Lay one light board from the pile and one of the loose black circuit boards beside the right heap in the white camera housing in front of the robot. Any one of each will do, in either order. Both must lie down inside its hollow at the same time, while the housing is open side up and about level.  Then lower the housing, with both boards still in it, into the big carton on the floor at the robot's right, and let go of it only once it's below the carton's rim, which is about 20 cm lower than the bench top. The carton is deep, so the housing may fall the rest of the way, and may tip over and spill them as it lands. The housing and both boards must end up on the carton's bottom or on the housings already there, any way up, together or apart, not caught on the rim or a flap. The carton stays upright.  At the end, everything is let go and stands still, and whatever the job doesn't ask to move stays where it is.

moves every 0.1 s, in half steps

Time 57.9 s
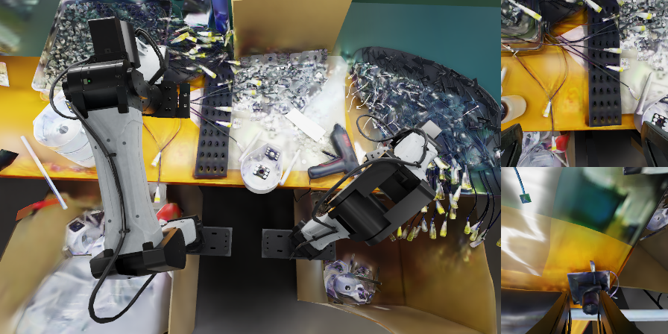C571 R590698311501600500532500405024 L452633334502589546600500497098

R481524480492500506500
R482518482494500505500
R482516482494500505500
R482516482494500505500
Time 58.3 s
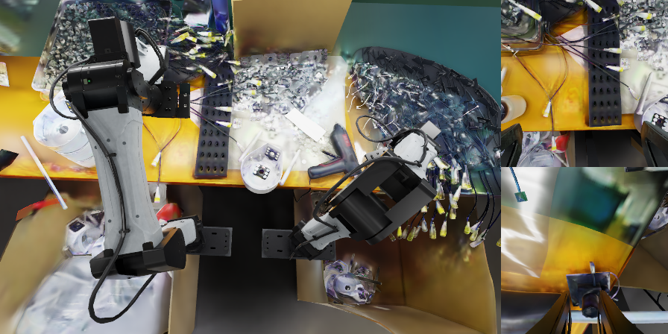C571 R590699311500600500532499405024 L452633334502589546600500497098

R482516482494500505500
R486512487
R494506492
R497504495
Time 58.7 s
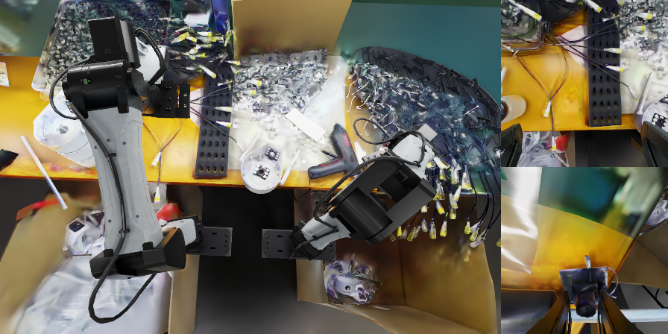C571 R588701309498600498532498405024 L452633334502589546600500497098

R498502496
hold
hold
hold
R499500498500500500483
